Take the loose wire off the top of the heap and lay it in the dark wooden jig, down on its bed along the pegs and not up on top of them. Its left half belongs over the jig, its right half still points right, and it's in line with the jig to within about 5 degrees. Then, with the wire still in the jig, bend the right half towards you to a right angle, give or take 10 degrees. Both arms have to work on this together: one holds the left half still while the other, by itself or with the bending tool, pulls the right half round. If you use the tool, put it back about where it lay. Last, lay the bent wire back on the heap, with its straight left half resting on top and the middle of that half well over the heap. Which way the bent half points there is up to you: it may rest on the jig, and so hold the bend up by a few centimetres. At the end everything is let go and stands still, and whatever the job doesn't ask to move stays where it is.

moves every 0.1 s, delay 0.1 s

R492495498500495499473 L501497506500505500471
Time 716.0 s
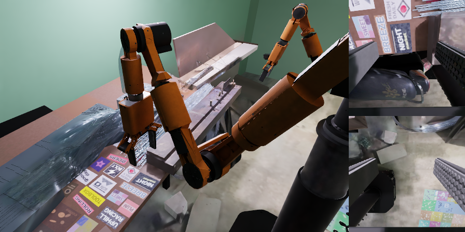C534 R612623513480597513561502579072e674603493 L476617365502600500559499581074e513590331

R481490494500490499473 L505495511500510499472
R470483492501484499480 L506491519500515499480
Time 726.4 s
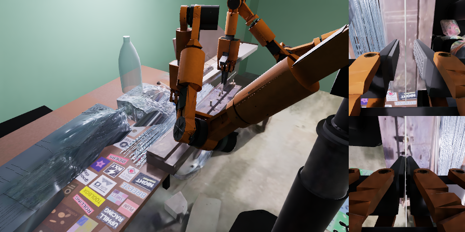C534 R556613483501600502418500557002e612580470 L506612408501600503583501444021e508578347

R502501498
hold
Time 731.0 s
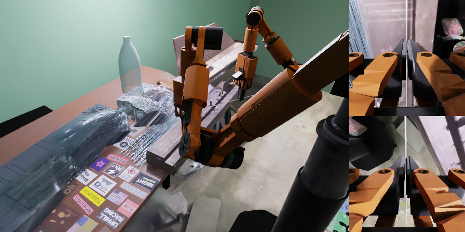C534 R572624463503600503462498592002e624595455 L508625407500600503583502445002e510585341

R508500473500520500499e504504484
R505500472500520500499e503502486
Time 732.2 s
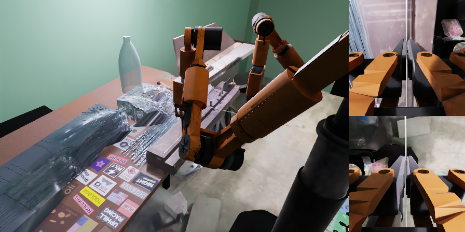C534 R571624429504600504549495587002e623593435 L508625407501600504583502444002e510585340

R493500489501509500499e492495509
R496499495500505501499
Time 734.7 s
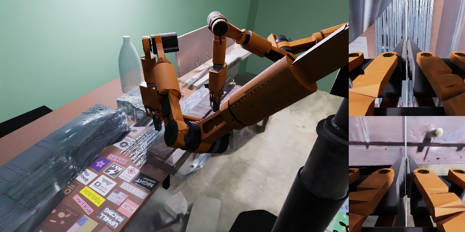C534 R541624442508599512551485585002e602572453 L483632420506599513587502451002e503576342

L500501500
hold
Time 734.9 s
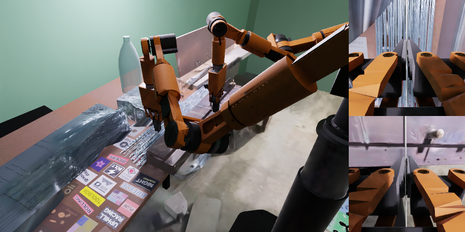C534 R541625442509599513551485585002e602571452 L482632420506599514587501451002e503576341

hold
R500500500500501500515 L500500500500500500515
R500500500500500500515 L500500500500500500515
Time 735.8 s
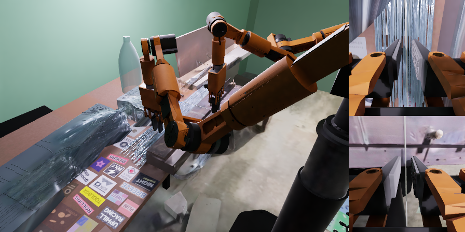C534 R541625442509599513552484584014e602571452 L482632420506599513587501450015e503576341

R500482500496500502526 L500481499497500502525
R499469499494500504517 L500469500494500503517
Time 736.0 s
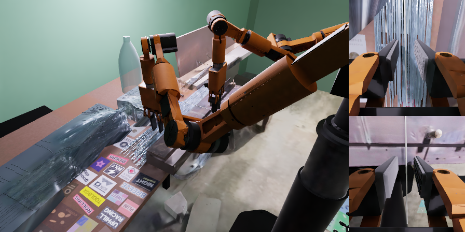C534 R541622442508599511552486584029e601571453 L482631419506599511587501450030e502575342

R499460500493500505500 L500460500493500504500
R499466500494500504500 L499464501494500504500
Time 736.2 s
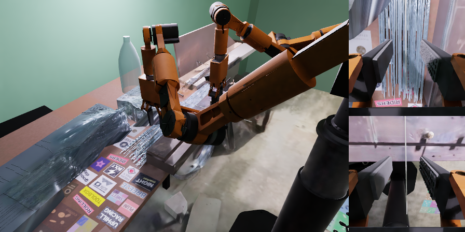C534 R541615442505600506552492585039e601570455 L481623418503600506587501451039e501571346

R500476500495500502500 L499475501496500503500
R500487500 L499487501
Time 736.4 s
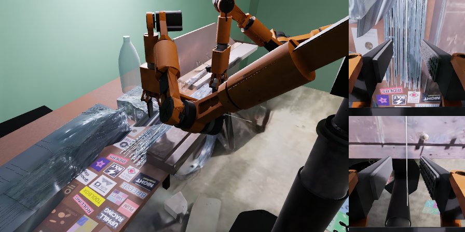C534 R540608442502600502552497585039e600568457 L481616418500600502587501451039e500566350

R500497500 L500497500
hold
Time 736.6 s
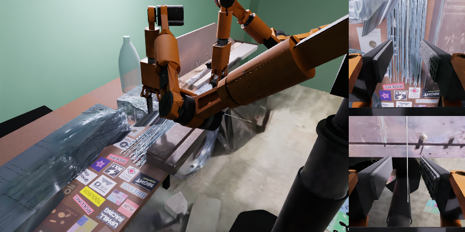C534 R540606442501600500553499585039e599567457 L481614419499600502587502451039e500565351

hold
hold
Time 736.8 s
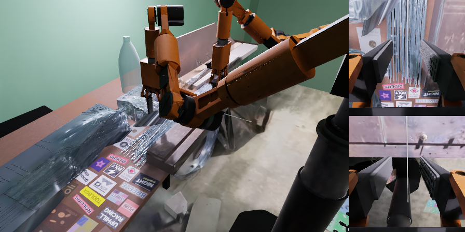C534 R540606442501600500553499585039e599567457 L481614419499600502587502451039e500565351

hold
hold
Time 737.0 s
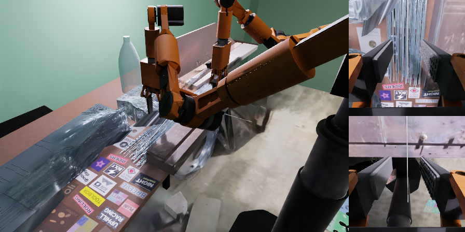C534 R540606442501600500553499585039e599567457 L481614419499600502587502451039e500565351

hold
hold
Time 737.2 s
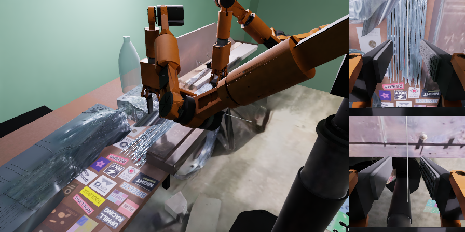C534 R540606442502600500553499585039e599567457 L481614419499600502587502451039e500565351

hold
hold
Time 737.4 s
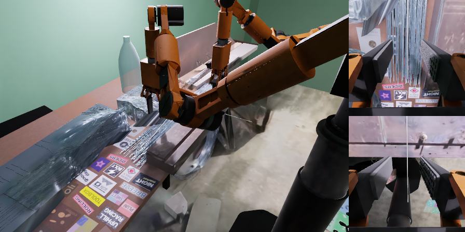C534 R540606442502600500553499585039e599567457 L481614419499600502587502451039e500565351

hold
hold
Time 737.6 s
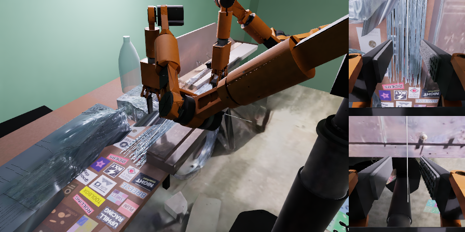C534 R540606442502600500553499585039e599567457 L481614419499600502587502451039e500565351

hold
hold
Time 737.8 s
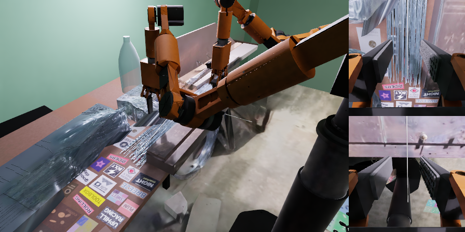C534 R540606442502600500553499585039e599567457 L481614419499600502587502451039e500565351

done
